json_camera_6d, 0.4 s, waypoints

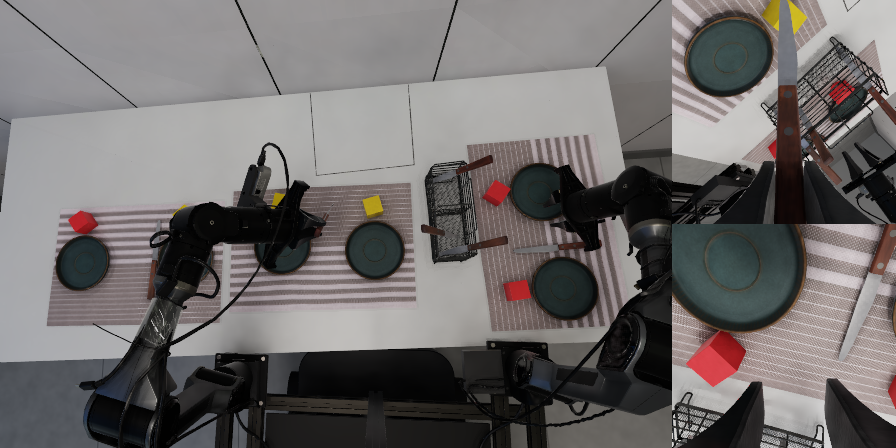R 445 -21 825, -7 13 99, 29 95 -10, 33. L -38 4 734, 69 1 72, 39 -84 -36, 15. Camera 979, -9 -19 -98
{"right": {"position": [0.445, -0.021, 0.825], "rotation": [0.953, -0.284, 0.104, 0.294, 0.950, -0.101], "gripper": 0.033}, "left": {"position": [-0.038, 0.004, 0.734], "rotation": [-0.605, -0.535, 0.590, 0.395, -0.844, -0.362], "gripper": 0.015}}

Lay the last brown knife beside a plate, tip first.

{"right": {"position": [0.308, -0.093, 0.771], "rotation": [0.892, -0.329, -0.310, 0.370, 0.926, 0.082], "gripper": 0.034}, "left": {"position": [-0.116, 0.036, 0.783], "rotation": [-0.535, -0.812, 0.234, 0.730, -0.584, -0.354], "gripper": 0.010}}
